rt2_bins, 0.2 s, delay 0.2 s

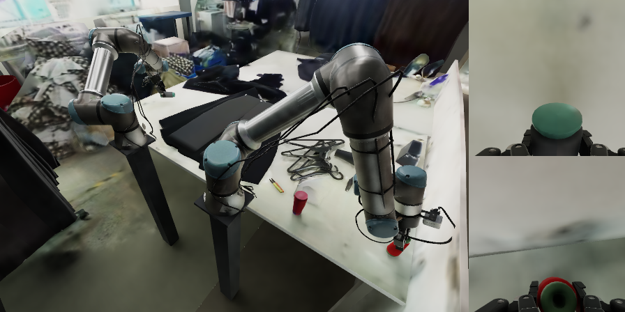R 310 -887 79, -5 -33 -94, -99 14 0, 39. L 589 821 85, 20 -24 -95, 77 63 0, 50. Camera -368 -633 847, 60 46 -66, 61 -79 -1

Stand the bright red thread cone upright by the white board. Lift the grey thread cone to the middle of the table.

0 128 128 129 128 128 128 255 128 128 128 128 128 128 225
